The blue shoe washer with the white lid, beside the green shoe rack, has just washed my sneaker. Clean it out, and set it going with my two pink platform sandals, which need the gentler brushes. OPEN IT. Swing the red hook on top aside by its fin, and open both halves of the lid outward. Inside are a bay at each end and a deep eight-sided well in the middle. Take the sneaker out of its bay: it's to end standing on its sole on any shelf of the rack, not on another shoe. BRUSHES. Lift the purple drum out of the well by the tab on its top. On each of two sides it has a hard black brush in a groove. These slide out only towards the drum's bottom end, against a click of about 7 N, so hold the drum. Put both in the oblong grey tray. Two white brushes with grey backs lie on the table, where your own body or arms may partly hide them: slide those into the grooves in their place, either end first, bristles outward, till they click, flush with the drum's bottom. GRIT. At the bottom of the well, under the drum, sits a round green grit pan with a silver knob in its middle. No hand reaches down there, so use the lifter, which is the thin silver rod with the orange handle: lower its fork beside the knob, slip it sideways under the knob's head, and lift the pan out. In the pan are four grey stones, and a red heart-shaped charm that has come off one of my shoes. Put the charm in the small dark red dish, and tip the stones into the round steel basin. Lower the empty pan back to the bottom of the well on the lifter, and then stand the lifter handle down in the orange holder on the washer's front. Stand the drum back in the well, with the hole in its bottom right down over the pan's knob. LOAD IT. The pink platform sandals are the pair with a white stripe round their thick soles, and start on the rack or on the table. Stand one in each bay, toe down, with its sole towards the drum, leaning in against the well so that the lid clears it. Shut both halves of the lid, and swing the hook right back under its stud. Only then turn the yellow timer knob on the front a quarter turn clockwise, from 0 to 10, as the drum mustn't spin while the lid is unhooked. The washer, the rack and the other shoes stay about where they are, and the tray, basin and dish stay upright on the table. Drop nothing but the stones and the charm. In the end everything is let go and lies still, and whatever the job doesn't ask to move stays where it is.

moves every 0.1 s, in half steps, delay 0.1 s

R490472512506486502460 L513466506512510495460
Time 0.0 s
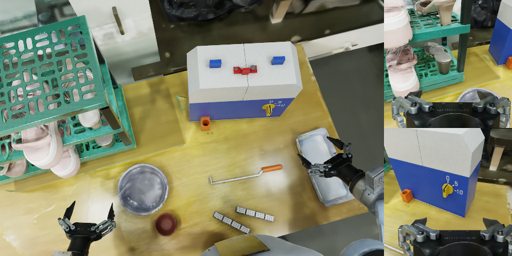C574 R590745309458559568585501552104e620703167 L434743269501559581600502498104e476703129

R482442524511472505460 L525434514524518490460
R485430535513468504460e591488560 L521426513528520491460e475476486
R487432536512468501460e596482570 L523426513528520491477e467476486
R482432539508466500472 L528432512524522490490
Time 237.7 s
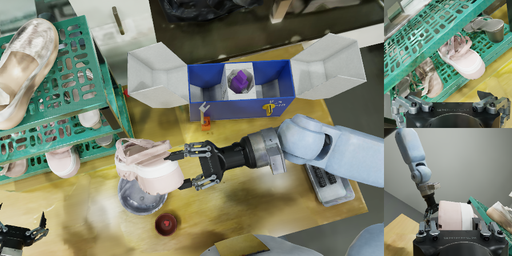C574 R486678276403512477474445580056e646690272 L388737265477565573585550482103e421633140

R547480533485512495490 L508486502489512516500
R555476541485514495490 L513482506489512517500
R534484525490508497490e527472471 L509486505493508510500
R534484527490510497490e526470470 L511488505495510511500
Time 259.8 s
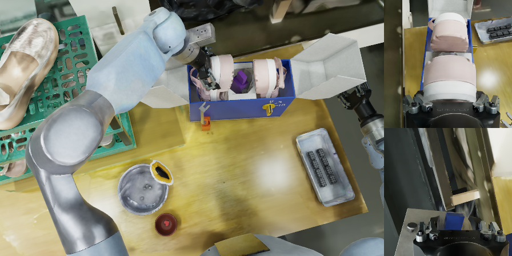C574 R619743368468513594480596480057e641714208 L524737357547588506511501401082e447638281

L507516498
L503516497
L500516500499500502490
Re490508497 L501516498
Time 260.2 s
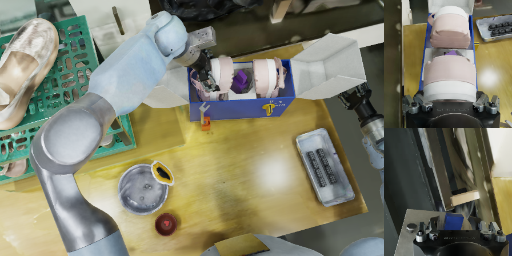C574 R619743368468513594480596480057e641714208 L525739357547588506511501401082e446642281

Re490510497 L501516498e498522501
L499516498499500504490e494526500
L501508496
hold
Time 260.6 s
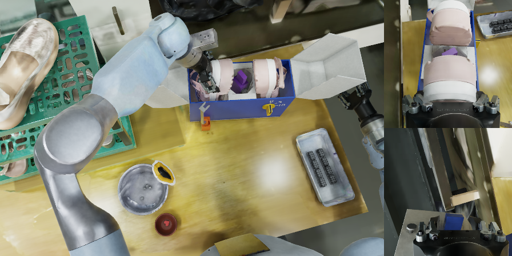C574 R619743368468513594480596480057e640715207 L526741357546589505511500401082e446645281

hold
L499504498
hold
hold
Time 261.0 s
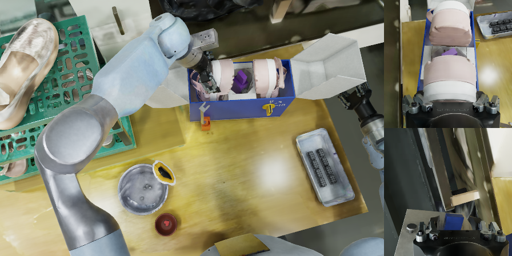C574 R619743368468513594480596480057e640715207 L526741357546589505511500401082e446645282

hold
hold
L500500500500502500520
L500500500500500500520
L499500502500500500517
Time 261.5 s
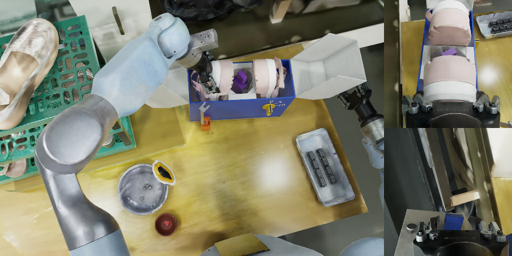C574 R619743368468513594480596480057e640715207 L525741357546589505511500401095e446645282

L500502500500500500505
hold
hold
hold
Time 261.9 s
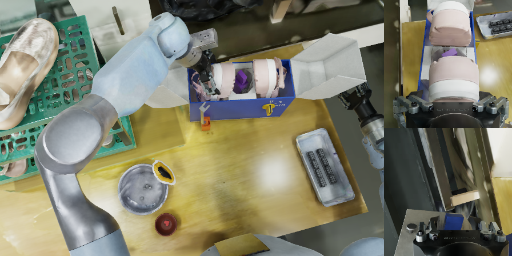C574 R619743368468513594480596480057e640715207 L525741357546589505511500401100e445644281

L482468499
L463432497
L451408502
L454408499
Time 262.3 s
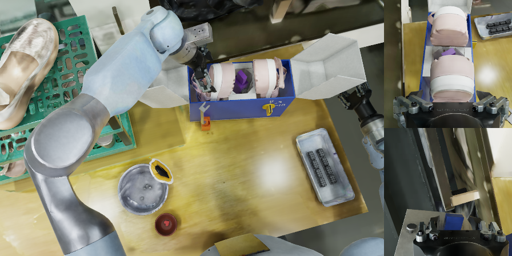C574 R619743368468513594480596480057e640715207 L519730357546589505511500401100e442640279

L476448497
L494484500e489498495
L502504494
L501502496
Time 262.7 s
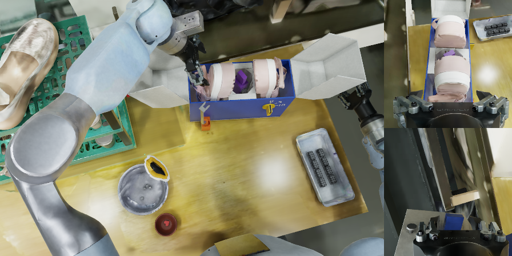C574 R619743368468513594480596480057e640715207 L516723357546589505511501401100e439636277

hold
hold
hold
L482478463498492491460
L463452428497486480460
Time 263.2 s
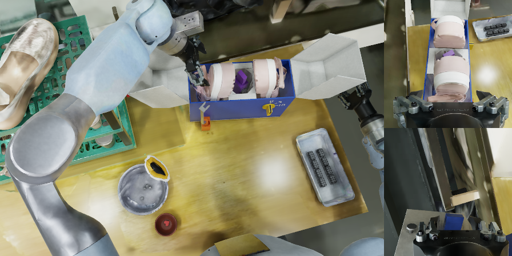C574 R619743368468513594480596480057e640715207 L515722354548588506513499401091e434636272

L453438413497484476460
L463438408497484476478
L466440404496486478490
L463440408496486478500e418488388
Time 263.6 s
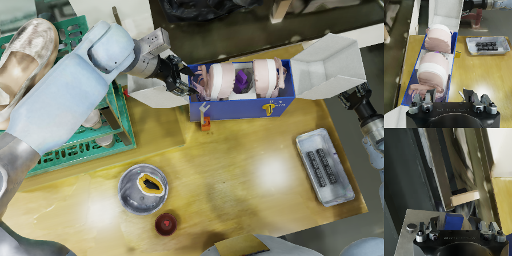C574 R619743368468513594480596480057e640715207 L505710337561579511526493404050e414634254

L469450422497486480500e438488398
L467466434498488485500
L471472435498490485500
L483484459499494489500
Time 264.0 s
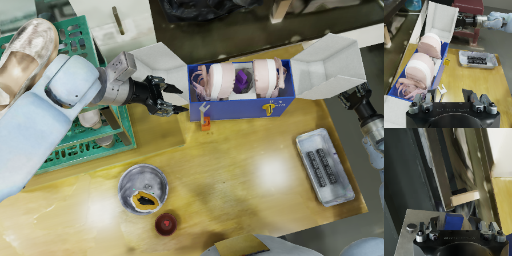C574 R619743368468513594480596480057e640715207 L498701323570570516534488407050e401634235

L480490461499490489500e478502439
L472490448500486485500e472510412
L463494441500484485500
L468502440503482484500
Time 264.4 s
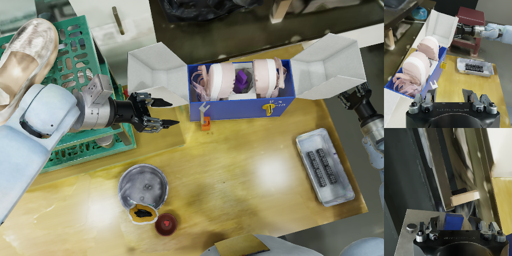C574 R619743368468513594480596480057e640715207 L492699314574563523541484410050e396638217

L466506440505478483500
L473508450502482486500
L477516451502484486500
L469522449505480485500
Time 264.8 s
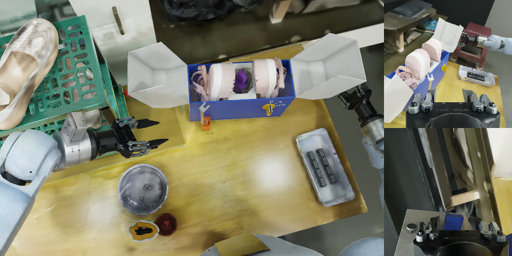C574 R619743368468513594480596480057e640715207 L485699304576554535551483416050e393648194

L469526451503480484500
L471522452503480484500
L465526450505478485500
L468526453503480484500
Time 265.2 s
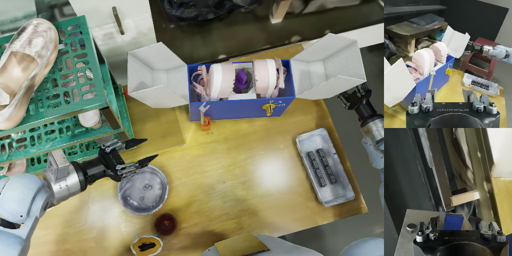C574 R619743368468513594480596480057e640715207 L476704294575544549562479424050e398657172

L471526452503480484500
L465526448505478485500
L469526451503480484500
L470526454503482484500
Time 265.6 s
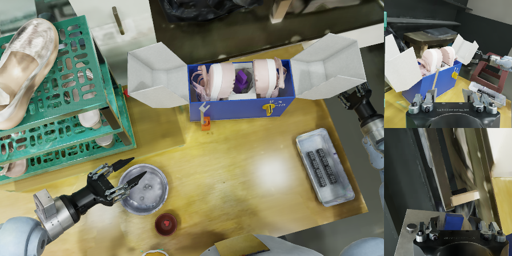C574 R619743368468513594480596480057e640715207 L469709284571534561570474433050e408664152

L465528450503480484500e573526417
L466528452502480486500e570522425
L462524458505476485500
L460530453503476482500
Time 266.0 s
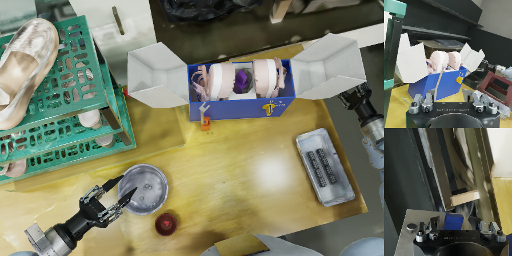C574 R619743368468513594480596480057e640715207 L462713275565524572576469442050e421667137

L466530459501480484500
L468530474503478482500
L468532480506472479500
L477536493500476473500
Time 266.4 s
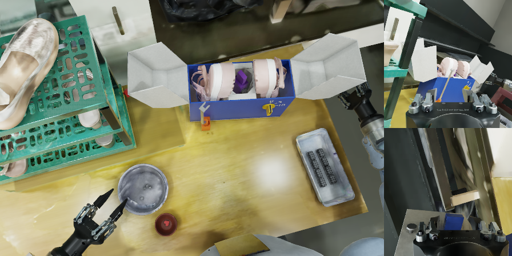C574 R619743368468513594480596480057e640715207 L455719268554514583580460454050e431669130

L485530508496484465500
L493526525496488463500
L499528531494490465500
L506526543494492465500
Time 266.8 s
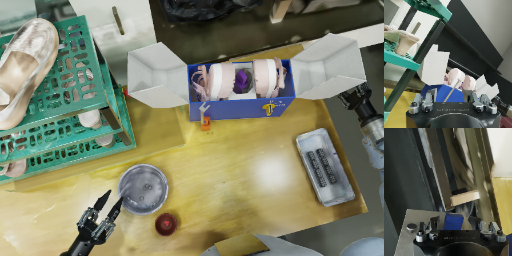C574 R619743368468513594480596480057e640715207 L453724272548504588571439464050e432677131

L507524552494492463500e493568529
L512524560494490463500e503576532
L510522564496490463500
L513520562496492463500
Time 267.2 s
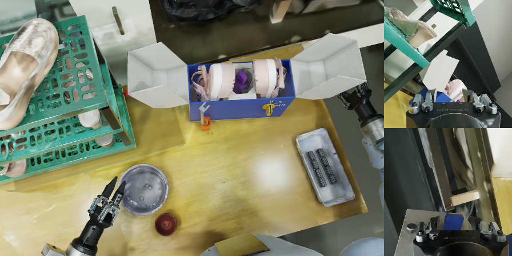C574 R619743368468513594480596480057e640715207 L455729284541495591554421471050e432690137

L510522564496490463500
L513522562496490463500
L515522563494492463500
L512522564494492463500
